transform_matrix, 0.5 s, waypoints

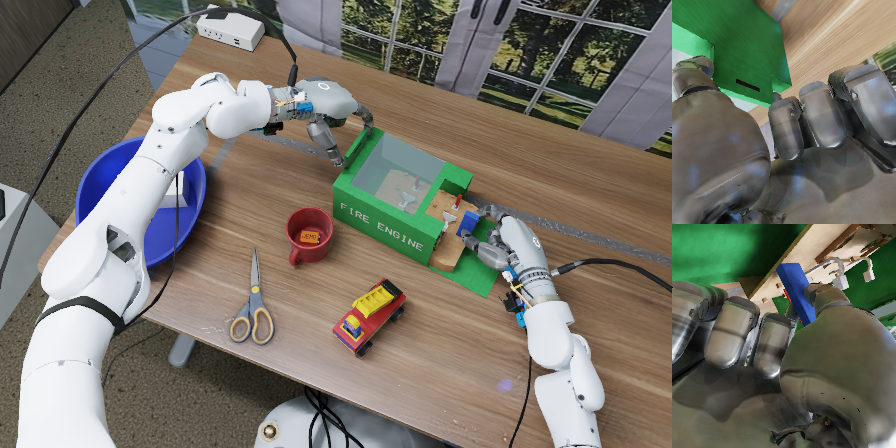R 655 -45 70, 20 75 -63, -97 24 -3, 8, tips -50 -153 229, -49 -168 230, -23 -142 136, -2 -144 133, 17 -151 126. L 695 205 155, -1 -18 -98, 98 -17 2, 68, tips -86 126 221, -89 208 222, -45 148 126, -24 150 123, -4 157 116. Camera 111 14 1034, 43 16 -89, 35 -94 0
right matrix: -0.131 -0.971 0.199 0.655 -0.621 0.236 0.747 -0.045 -0.772 -0.026 -0.635 0.070; gripper: 0.008; thumb: -0.050 -0.153 0.229; index: -0.049 -0.168 0.230; middle: -0.023 -0.142 0.136; ring: -0.002 -0.144 0.133; little: 0.017 -0.151 0.126
left matrix: 0.174 0.985 -0.008 0.695 0.969 -0.173 -0.176 0.205 -0.174 0.022 -0.984 0.155; gripper: 0.068; thumb: -0.086 0.126 0.221; index: -0.089 0.208 0.222; middle: -0.045 0.148 0.126; ring: -0.024 0.150 0.123; little: -0.004 0.157 0.116

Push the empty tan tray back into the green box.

right matrix: -0.129 -0.973 0.193 0.660 -0.623 0.231 0.747 -0.012 -0.772 -0.024 -0.636 0.070; gripper: 0.000; thumb: -0.050 -0.153 0.230; index: -0.049 -0.167 0.230
left matrix: 0.177 0.984 -0.011 0.695 0.968 -0.177 -0.176 0.205 -0.175 0.021 -0.984 0.155; gripper: 0.024
